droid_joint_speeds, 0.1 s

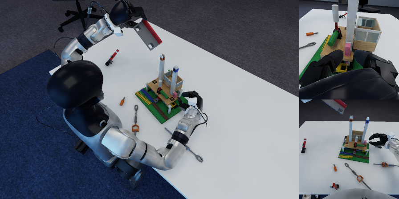R joints -28 -41 14 8 25 25 12, 372 -124 101, 8 96 -26, 100 -6 8, 19, tips -12 71 128, -12 98 125, -49 43 59. L joints -76 69 -45 17 12 -12 13, 404 148 358, 77 -35 -54, 28 -58 77, 37, tips 9 59 127, 10 105 134, 46 40 57. Camera -106 -358 794, 43 39 -81, 67 -74 0

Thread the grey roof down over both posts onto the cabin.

[0.00, 0.00, 0.00, 0.00, 0.00, 0.00, 0.00, 0.75, 0.000, 0.000, 0.000, 0.000, 0.000, 0.000, 0.000, 0.000, 0.000, 0.13, -0.50, 0.07, -0.11, -0.11, 0.41, 0.40, 1.00, 0.000, 0.000, 0.000, 0.000, 0.000, 0.000, 0.000, 0.000, 0.000]
